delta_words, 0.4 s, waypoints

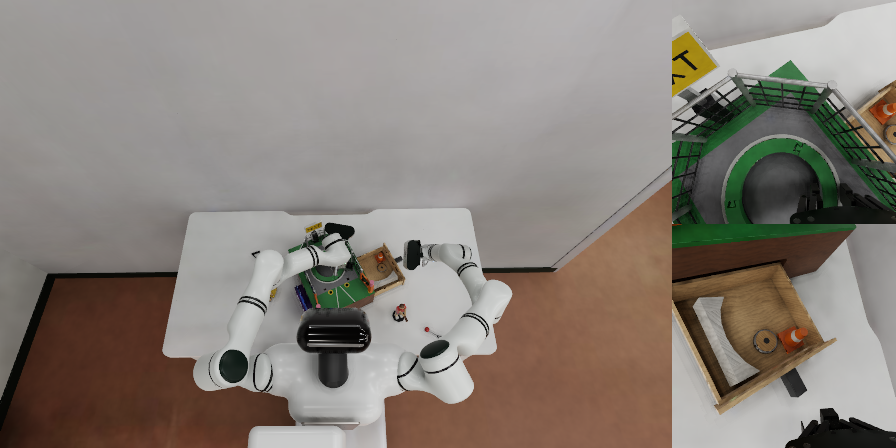R 248 1356 613, -27 87 41, 4 -42 91, 0. L -10 1317 538, 4 98 21, 98 0 -22, 26. Camera 1441, -2 88 48, 100 2 0

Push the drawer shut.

R left 8 down 26 near 3 L left 19 up 46 near 8 tipaway 0 open 21
